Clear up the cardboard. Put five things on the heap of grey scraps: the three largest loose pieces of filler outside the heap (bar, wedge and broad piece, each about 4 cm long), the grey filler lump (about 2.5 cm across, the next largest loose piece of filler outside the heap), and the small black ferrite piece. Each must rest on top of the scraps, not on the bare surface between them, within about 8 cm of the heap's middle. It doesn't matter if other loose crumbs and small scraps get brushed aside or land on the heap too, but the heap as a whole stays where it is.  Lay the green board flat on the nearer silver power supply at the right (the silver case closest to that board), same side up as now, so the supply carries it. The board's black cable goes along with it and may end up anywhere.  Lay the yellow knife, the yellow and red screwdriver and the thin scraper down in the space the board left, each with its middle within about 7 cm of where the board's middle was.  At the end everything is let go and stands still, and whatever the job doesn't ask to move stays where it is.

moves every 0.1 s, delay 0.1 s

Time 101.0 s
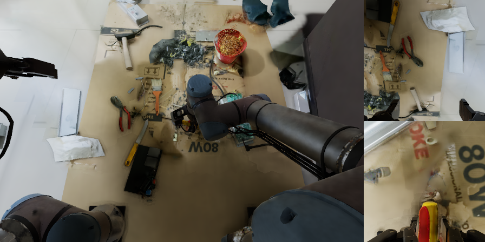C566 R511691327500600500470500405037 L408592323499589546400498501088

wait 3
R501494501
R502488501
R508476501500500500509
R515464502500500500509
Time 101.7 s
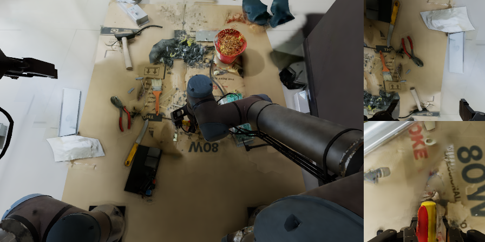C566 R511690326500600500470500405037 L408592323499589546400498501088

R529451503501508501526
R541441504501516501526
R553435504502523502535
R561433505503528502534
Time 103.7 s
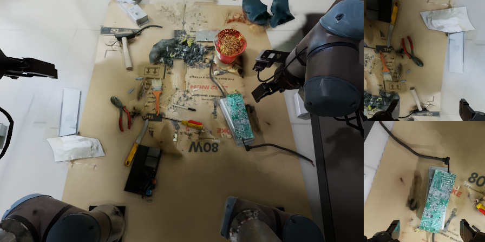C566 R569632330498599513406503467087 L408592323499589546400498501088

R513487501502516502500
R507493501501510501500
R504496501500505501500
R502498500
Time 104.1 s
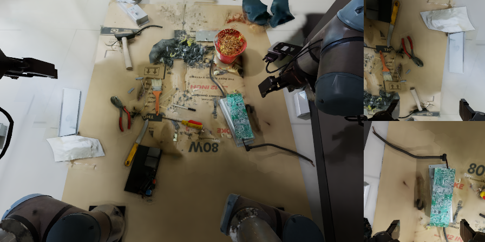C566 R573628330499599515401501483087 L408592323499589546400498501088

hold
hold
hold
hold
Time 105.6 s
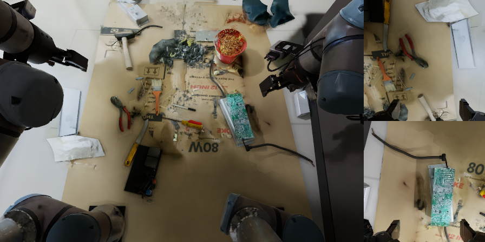C566 R573628330499599515401501484087 L417609344499594535403491521088

L530606572484523506500
L524587556487519504500
L524604556486521504500
L523617553485522503500
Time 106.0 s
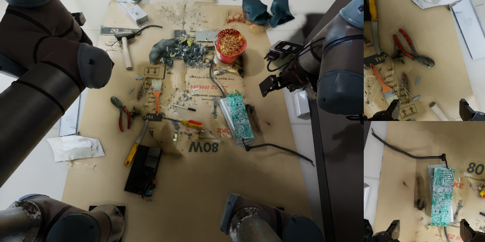C566 R573628330499599515401501484087 L425631360499597523408490539088

L518596540488518502500
L517607537487519502500
L515610531487519501500
L514612526487519501500
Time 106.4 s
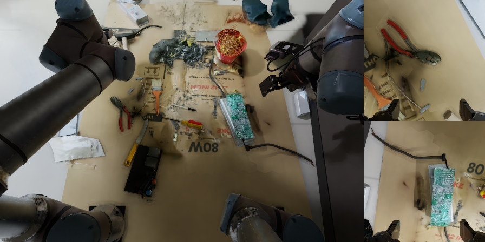C566 R573628330499599515401501485087 L430656371500599512416493554088

L512603520488517500500
L508582513491513500500
L505555508494508500500
L503532504497505500500
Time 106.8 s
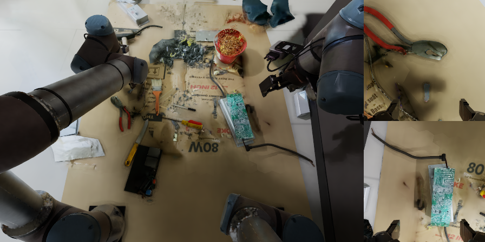C566 R573628330499599515401501485087 L433680376500600502425498566088

L501517502
L501508501
L500504501
L500502500
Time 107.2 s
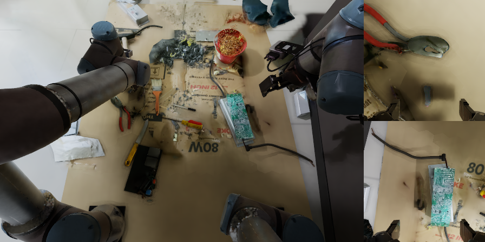C566 R573628330499599515401501485087 L433686377500600500427500568088

hold
hold
hold
hold
L500504499500501500464
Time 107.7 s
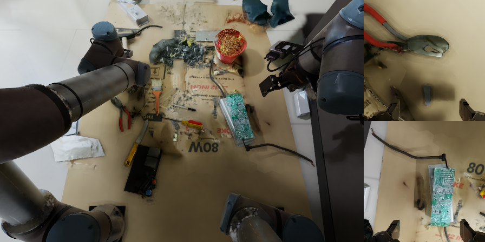C566 R573628330499599515401501485087 L433686377500600500427500569088

L500508499500502500464
L500511499500502500460
L501513499500501500460
L501510500500501500460
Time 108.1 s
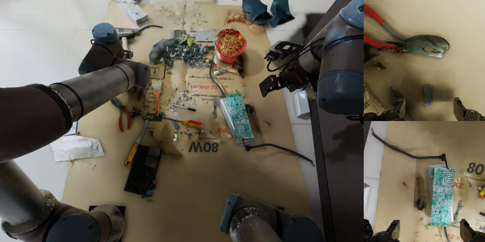C566 R573628330499599515401501485087 L433688377500600500428500569066

L501510500500500500473
L501510500500500500484
L501509500500500500484
L500509500
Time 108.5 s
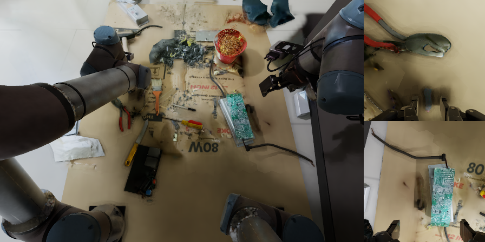C566 R573628330499599515401501485087 L433690377500600500428500570034

L500508500
L500506500
L500505500
L501504500
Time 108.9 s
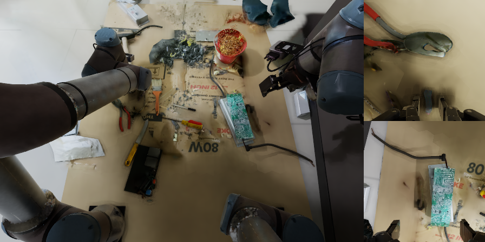C566 R573628330499599515401501485087 L433692377500600500428500570032

L501504500
L501503500
L501503500
L500502500
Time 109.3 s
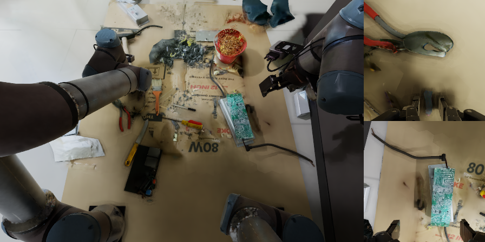C566 R573628330499599515401501485087 L433693377500600500428500570032

L500502500
L500502500
L500502500
L501502500
L501502500
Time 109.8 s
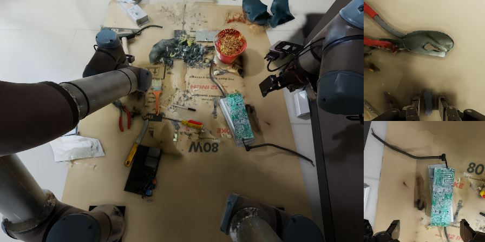C566 R573628330499599515401501485087 L433694377500600500428500570032

L501502500
L500502500
L500502500
L500502499
L500503499
L500500500
hold
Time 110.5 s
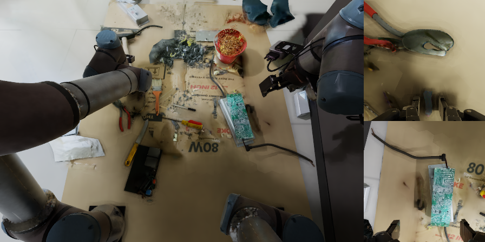C566 R573628330499599515401501485087 L433694377500600501428500570032

L500499500
hold
hold
L500499499
L500498499
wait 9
L500499499500500500469
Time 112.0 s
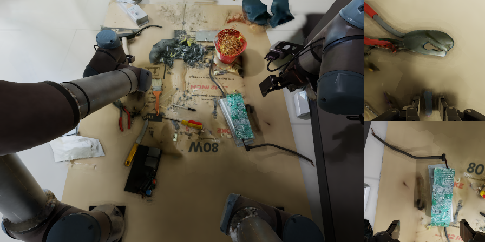C566 R573628330499599515401501485087 L433694377500600500428500570032

L500499499500500500469
L500499499500500500469
hold
L500500500
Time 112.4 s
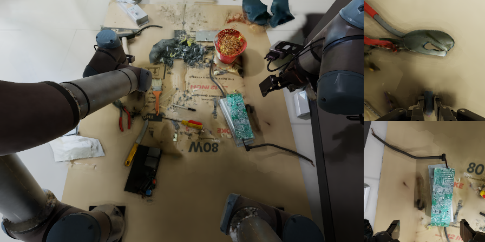C566 R573628330499599515401501485087 L433694377500600500428500570015

L500500500500500500506
L500500500500500500506
L500499501500500500506
L500498500500500500506
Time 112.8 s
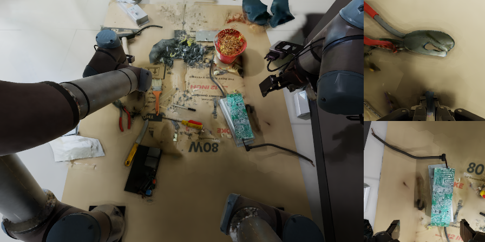C566 R573628330499599515401501485087 L433694377500600500428500570013

L500498500
L500498500
L500498500
L500497501
L500497501
L500497501500500500483
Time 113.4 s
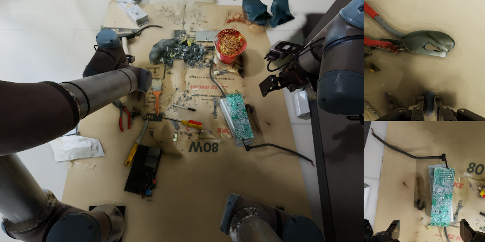C566 R573628330499599515401501485087 L433694377500600500428500570018

L500497501500500500483
L500498501501500500483
hold
L500500500500500500489
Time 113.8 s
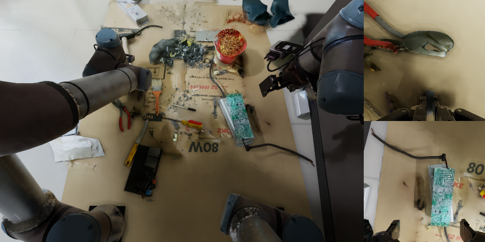C566 R573628330499599515401501485087 L433693377500600500428500570012

L500500500500500500489
L500501499500500500489
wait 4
L500493500
L500485500
L500473500
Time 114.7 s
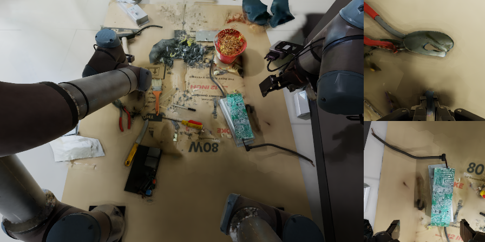C566 R573628330499599515401501485087 L433693377500600500428500570012

L500463501
L500468501
L500476501
L500485501
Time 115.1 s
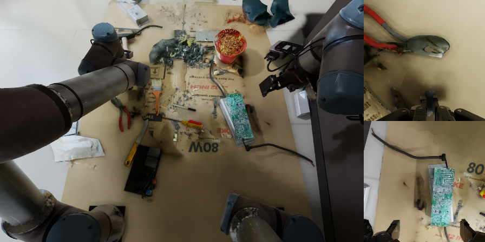C566 R573628330499599515401501485087 L433686377500600500428500570012

L500492501
L500496501
hold
hold
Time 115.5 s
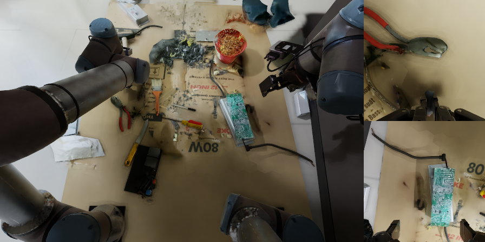C566 R573628330499599515401501485087 L433683377500600500428500570012

L500503500
L500503500
L500503500
L500503499
L500503499
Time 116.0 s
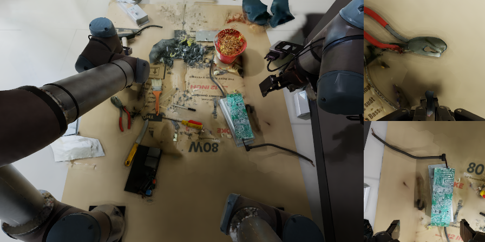C566 R573628330499599515401501485087 L433683377500600501428500570012

L499503498
L500502499
hold
hold
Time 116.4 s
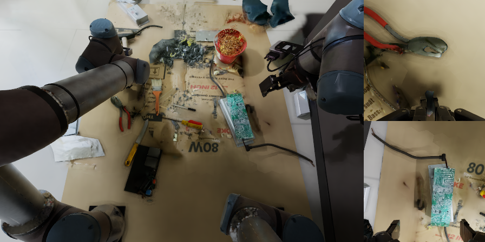C566 R573628330499599515401501485087 L433683377500600500428500570012

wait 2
L503498505
L510497519501501500490
L522495539503503500490
L538493562505505500490
L553492584508506499490
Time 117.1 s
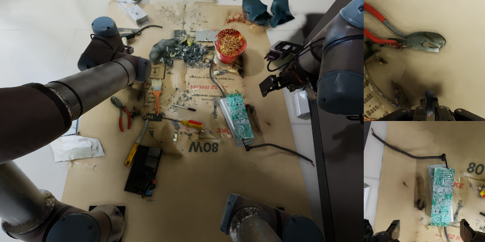C566 R573628330499599515401501485087 L435683381500600501429499570012

L568492601510508499490
L581493612511509498490
L566495588509507498490
L573497590509508498490
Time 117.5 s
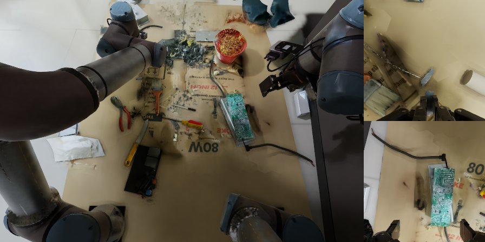C566 R573628330499599515401501485087 L450681403501600508433495574012

L578498589510508498490
L587500592510509498490
L592502590511509498490
L591504581511509498490
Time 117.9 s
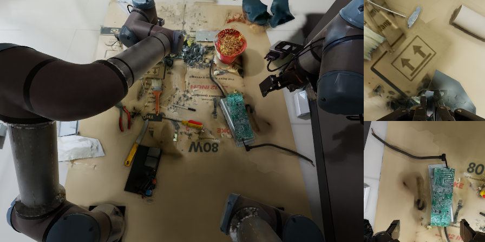C566 R573628330499599515401501485087 L469681425504599516438490578012

L583505568510508498490
L570505553508507498490
L552504538506505498490
L534503523504503499490
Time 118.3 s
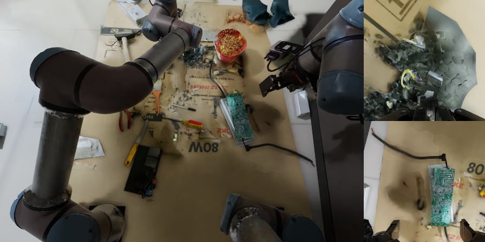C566 R573628330499599515401501485087 L489682442507597524443485581012

L520501513502502499490
L511501507
L505500503
L503500502
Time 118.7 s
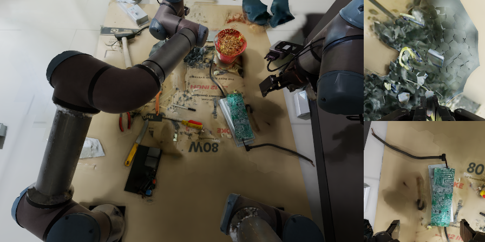C566 R573628330499599515401501485087 L496683446509596526445483582012

L502500500
hold
hold
L500502500
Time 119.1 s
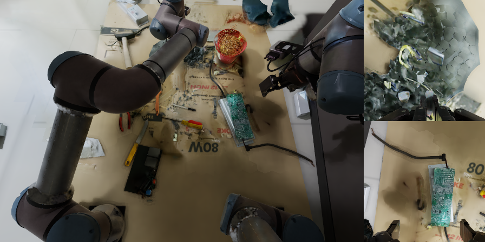C566 R573628330499599515401501485087 L496683446509596526445483582012

L500504500
L500507500
L500510500
L499511500
L499511500
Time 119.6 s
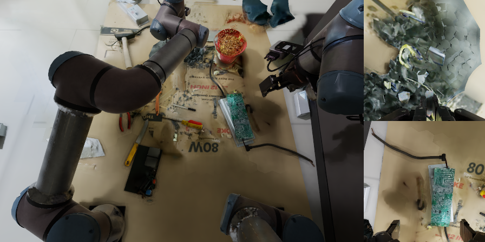C566 R573628330499599515401501485087 L497684446509596526445483582012

L499508500500500500514
L499506500500500500512
L499504500500500500512
L499503500500500500512
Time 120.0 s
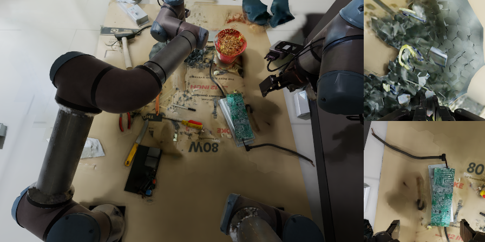C566 R573628330499599515401501485087 L497686446509596526445483582015

L499502500500500500505
hold
hold
hold
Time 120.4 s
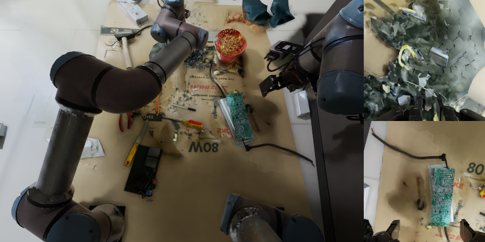C566 R573628330499599515401501485087 L496686446509596526445483582024

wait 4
L500491500
L500484500
L500471500500500500535
L500459500501500500535
L501463501501500500535
L500472501501500500535
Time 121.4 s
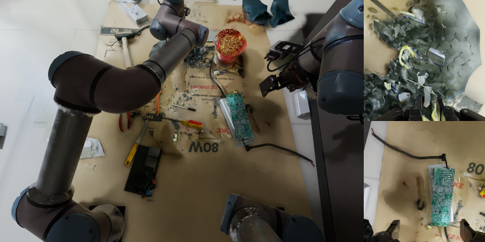C566 R573628330499599515401501485087 L496682446509596525445483582031

L501481501501500500521
L501488501501500500506
L501491500
L501493500
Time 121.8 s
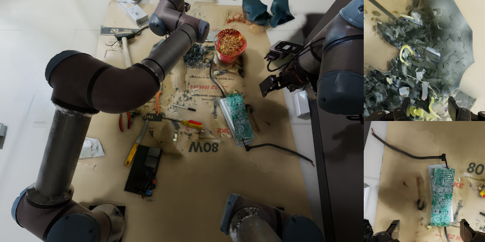C566 R573628330499599515401501485087 L496678446509596526445483582059

L501494500
L501497500
hold
hold
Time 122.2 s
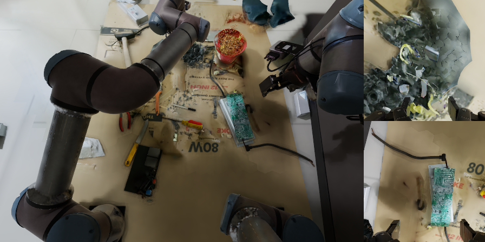C566 R573628330499599515401501485087 L496676446509596526445483582059

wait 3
L495502498499501501500
L483504490498504502500
L465506478496508504500
L443509463493514507500
L424511446491519508500
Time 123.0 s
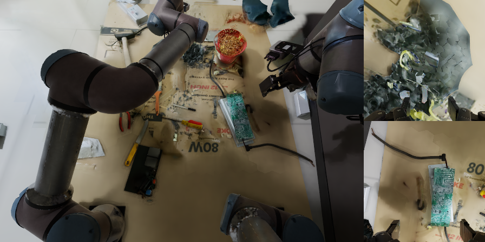C566 R573628330499599515401501485087 L493677444508597524448483584059

L409515428489523509500
L399517412487526509500
L420513428490521507500
L420514420489521506500
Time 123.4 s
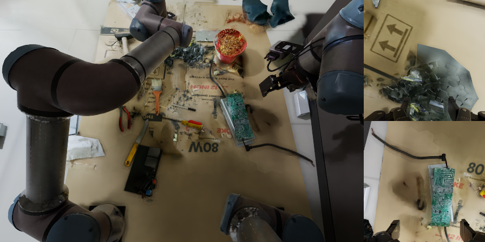C566 R573628330499599515401501485087 L472681429504599515465487593059

L423515415489521505500
L424515411489521504500
L431514414490520503500
L447511431492516502500
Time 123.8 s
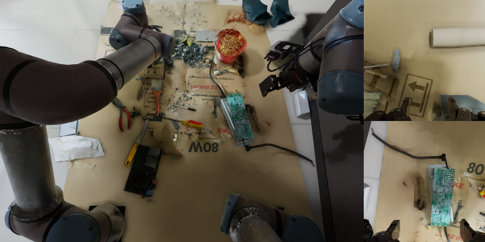C566 R573628330499599515401501485087 L453684410501600506482495598059

L465508452495511501500
L480505472497506500500
L489502485498503500500
L495501493
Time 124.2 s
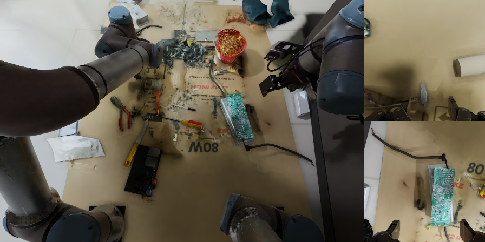C566 R573628330499599515401501485087 L443686396500600500493500600059

L497500497
hold
hold
hold
